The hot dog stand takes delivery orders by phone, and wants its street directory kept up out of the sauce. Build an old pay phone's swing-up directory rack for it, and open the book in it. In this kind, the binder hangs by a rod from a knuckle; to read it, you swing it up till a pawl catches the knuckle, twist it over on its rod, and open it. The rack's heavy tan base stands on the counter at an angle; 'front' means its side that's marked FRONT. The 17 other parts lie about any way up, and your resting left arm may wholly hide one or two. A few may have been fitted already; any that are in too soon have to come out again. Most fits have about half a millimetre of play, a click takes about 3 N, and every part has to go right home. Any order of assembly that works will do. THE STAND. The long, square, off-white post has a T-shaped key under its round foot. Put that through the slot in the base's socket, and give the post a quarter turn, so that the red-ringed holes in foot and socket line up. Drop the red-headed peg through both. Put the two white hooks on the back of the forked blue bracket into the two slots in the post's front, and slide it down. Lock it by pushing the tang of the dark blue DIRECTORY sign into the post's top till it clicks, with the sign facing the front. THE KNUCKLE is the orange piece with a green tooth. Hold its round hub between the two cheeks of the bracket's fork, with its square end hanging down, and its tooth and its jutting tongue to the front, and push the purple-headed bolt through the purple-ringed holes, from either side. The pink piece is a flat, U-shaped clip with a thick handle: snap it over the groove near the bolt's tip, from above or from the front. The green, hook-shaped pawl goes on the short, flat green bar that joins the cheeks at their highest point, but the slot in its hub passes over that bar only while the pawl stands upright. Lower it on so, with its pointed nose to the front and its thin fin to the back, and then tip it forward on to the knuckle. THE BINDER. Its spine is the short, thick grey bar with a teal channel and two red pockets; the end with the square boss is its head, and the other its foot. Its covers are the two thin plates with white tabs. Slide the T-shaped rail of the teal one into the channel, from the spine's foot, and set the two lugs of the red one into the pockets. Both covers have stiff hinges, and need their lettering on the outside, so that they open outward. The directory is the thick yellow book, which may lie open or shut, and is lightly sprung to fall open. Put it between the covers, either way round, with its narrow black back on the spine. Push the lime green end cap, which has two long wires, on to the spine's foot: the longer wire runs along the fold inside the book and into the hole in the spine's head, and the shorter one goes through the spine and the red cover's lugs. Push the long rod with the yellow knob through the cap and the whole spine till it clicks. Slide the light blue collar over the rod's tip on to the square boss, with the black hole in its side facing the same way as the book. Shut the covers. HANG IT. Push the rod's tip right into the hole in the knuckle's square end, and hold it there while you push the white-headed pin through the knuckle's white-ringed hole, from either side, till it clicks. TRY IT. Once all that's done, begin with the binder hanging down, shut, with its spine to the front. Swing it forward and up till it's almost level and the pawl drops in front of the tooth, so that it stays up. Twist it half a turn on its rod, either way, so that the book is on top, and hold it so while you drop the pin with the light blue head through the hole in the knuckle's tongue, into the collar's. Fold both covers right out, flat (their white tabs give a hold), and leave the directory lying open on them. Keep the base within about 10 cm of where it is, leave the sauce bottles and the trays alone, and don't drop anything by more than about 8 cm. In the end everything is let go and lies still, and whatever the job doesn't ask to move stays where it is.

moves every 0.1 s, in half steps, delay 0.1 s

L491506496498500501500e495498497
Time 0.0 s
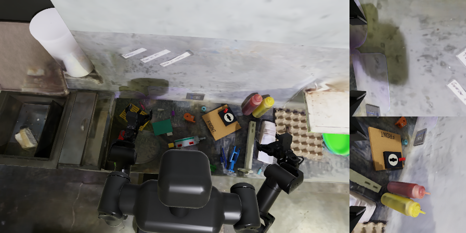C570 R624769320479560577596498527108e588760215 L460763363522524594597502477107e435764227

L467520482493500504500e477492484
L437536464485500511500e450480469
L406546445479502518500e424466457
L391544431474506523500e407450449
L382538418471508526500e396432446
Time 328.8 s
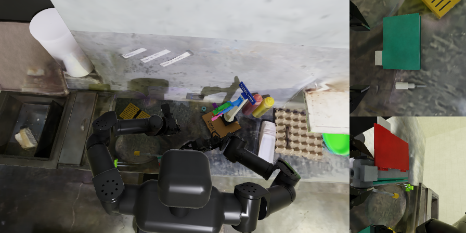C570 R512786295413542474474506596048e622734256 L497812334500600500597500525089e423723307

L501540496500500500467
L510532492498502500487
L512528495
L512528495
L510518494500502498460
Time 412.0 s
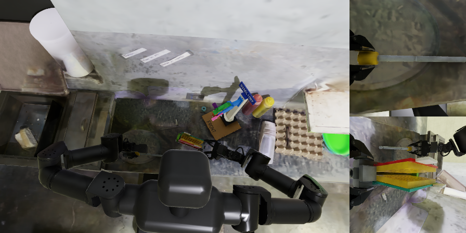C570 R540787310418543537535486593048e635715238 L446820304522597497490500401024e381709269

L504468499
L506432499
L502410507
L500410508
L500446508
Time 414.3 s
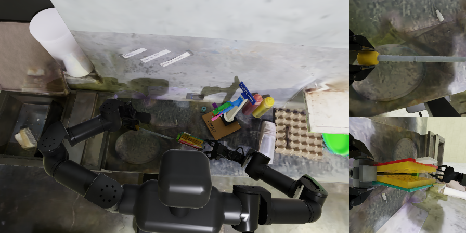C570 R540787310418543537535486593048e635715238 L449784336513598483470488405024e388701285

L511480523e512496517
L509496506
L510500500
L509502498
L509502498
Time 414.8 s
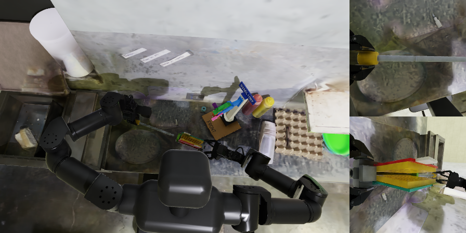C570 R540787310418543537535486593048e635715238 L449779341512598483468487406024e390700288

L506502499
L504502499
hold
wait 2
L509500496
L516502492501500502490
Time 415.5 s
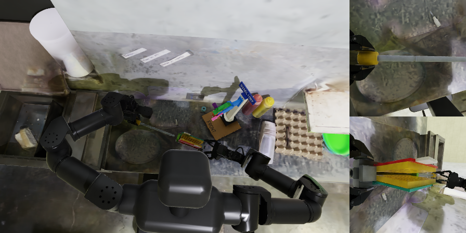C570 R540787310418543537535486593048e635715238 L450780341511598483468487406024e390700289

L521502489
L514502491
L510502492
L512502495
L512502495
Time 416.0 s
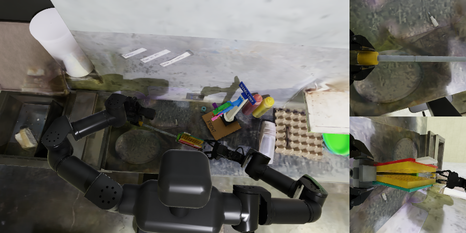C570 R540787310418543537535486593048e635715238 L454780339510598484468488406024e391700290

L512502495
L514502493
L512502495
L505500497
hold
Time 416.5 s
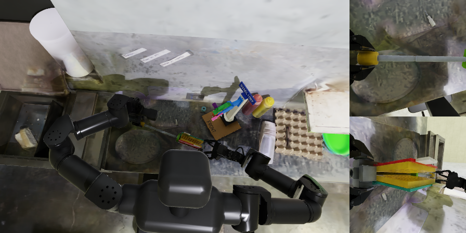C570 R540787310418543537535486593048e635715238 L456780338510598484468488406024e392701291

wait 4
L509502496
L518504492
L523504491
L520504493
L518504492
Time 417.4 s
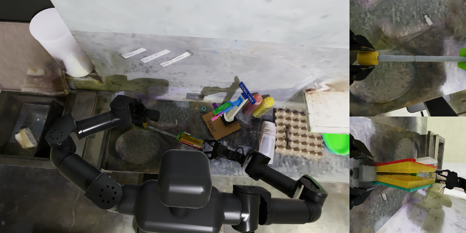C570 R540787310418543537535486593048e635715238 L460781337510598483468488406024e394701293

L516502494
L514502495
L514502495499500498490
L514502495
L514502495
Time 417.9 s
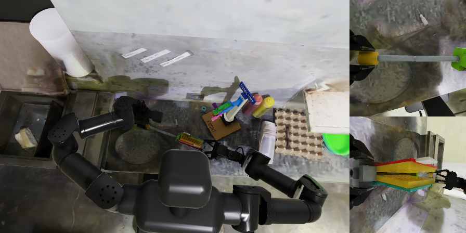C570 R540786310418543537535486593048e635715238 L463781335511598483468487406024e395702294

L509502498
L504500499
hold
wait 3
L514502495
L527502490
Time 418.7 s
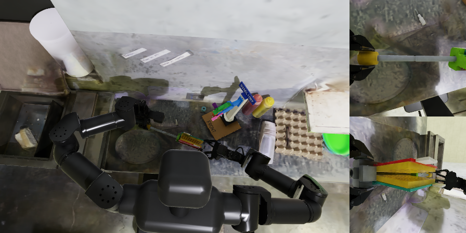C570 R540786310418543537535486593048e635715238 L465782335511598483468487406024e396702295

L543504486
L549504483
L554504482
L554504482
L554504480
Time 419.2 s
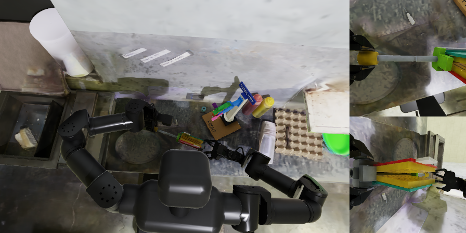C570 R540787310418543537535486593048e635715238 L476783331511598483468487406024e402705300

L554504480
L554504480
L554504480
L554504480
L552504482
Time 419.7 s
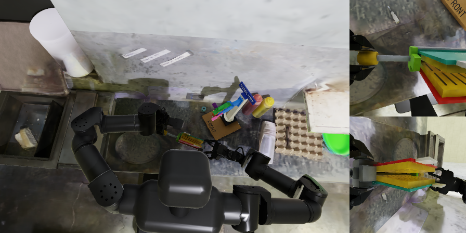C570 R540787310418543537535486593048e635715238 L490784326511598483468487406024e412708306

L534502488
L527502490
L527504492
L527504490
L520502493
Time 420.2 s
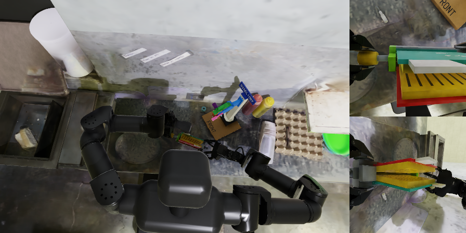C570 R540787310418543537535486593048e635715238 L498784323511598483468487406024e419712310

L514502495
L511502497
L512502495
L511500497
L511500497
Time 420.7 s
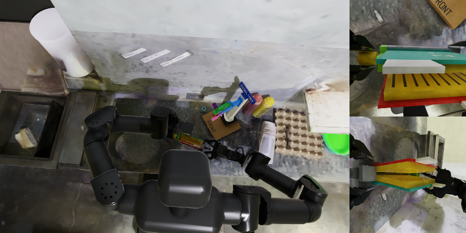C570 R540787310418543537535486593048e635715238 L502785322511598483468487406024e422713311

L514502495
L512502495
L507500498
L505498497e501492502
L505498497
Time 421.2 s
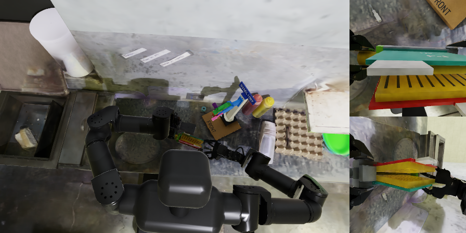C570 R540787310418543537535486593048e635715238 L503785321511598483468487406024e424714311

L506498499
L506498499
L504498499
L504498499
L504498499
L504498499
L504498499
L504498499
L504498499
L504498499
L504498499
L504498499
L507498498
L509498498
L507498498
L507498498
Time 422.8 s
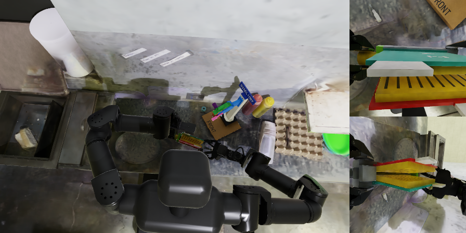C570 R540787310418543537535486593048e635715238 L503785322511598483469487406024e425713312

R498498500 L507496498
R496498499 L507496498
R496498499 L507498498
R498498500 L507498498
R498498500 L507498498
R496498499 L507496498
R496498499 L507496498
R496498499 L507498498
R496498499 L507498498
R496498499 L507496498
R496498499 L507496498
R496498499 L507498498
R496498499 L507498498
R496498499 L502496499
R496498499 L498496500
R496498499 L498496500500502498514
R496498499 L498496500499502498512
R496498499 L498498500499500498510
L492502506
L492500506
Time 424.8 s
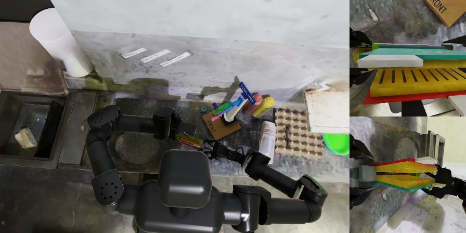C570 R540787310418543538535486593048e635715238 L505785320512598482466487407034e425713312

L490500506
L492502506
L495502505
L497500503
hold
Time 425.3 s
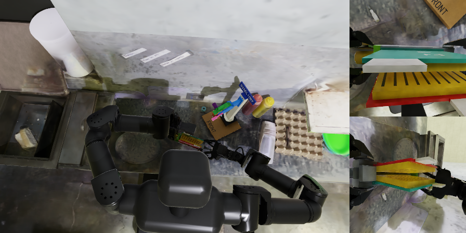C570 R540787310418543537535486593048e635715238 L504785321512598482467487406034e424712311

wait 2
L489494503500500502508
L482486508500500502508
L481480510502500500505
L482478508
L482480508
L481480510
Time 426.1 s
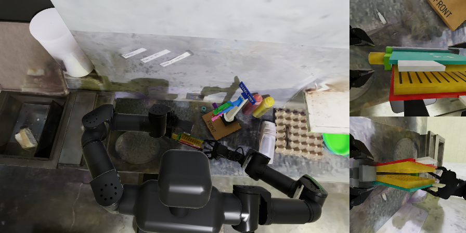C570 R540787310418543537535486593048e635715238 L499781323511598483468487406041e420709310

L489488503
L487490503497500487500
L481490502493500476500
L478494505496496483500
R492494500511492497490 L482496500496498483500
